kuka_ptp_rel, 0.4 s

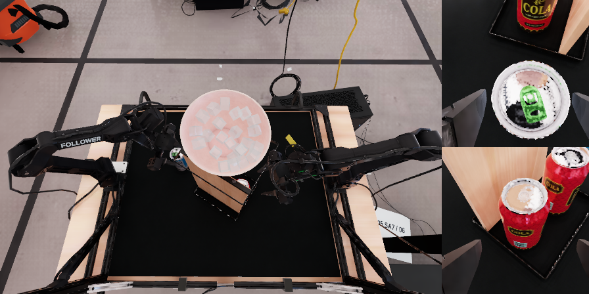R joints 6 63 35 -12 -1 0, -38 -134 148, -9 76 -64, 99 12 0, 77. L joints 31 66 39 -32 27 38, 74 185 124, -15 -63 -76, -97 24 -1, 69. Camera -249 6 924, 41 1 -91, 1 -100 -1

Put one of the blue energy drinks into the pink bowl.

R: GRIP(77.1)
L: PTP_REL {A1 -1.02, A2 1.51, A3 -0.57, A4 2.48, A5 -0.50, A6 -0.92}
L: GRIP(68.2)
